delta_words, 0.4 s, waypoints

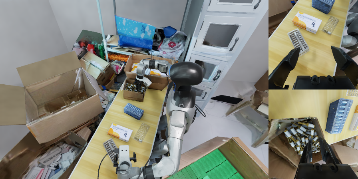R 32 793 733, -10 97 -22, -50 -24 -83, 16. L -46 806 256, -2 69 72, 100 -2 5, 82. Camera 920, 0 74 68, 100 0 0

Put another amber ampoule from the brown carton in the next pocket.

R right 2 down 41 away 2 tipaway 1 open 1 L right 0 tipaway 0 open 1
